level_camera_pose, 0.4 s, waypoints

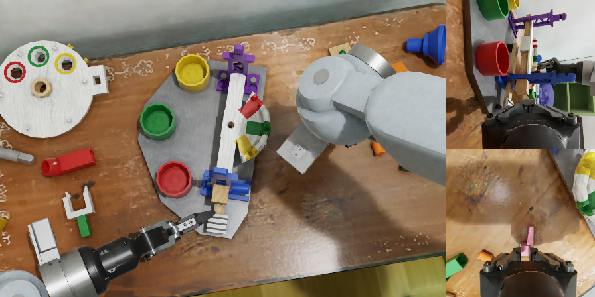R 161 842 234, 16 97 17, -75 1 67, 14. L -37 792 86, 86 25 44, 25 -97 6, 0. Camera 864, -2 97 23, 100 2 0
R540710309516597517425501567014 L491698271586525544525403506000

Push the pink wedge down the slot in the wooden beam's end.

R539711306520597511448501586000
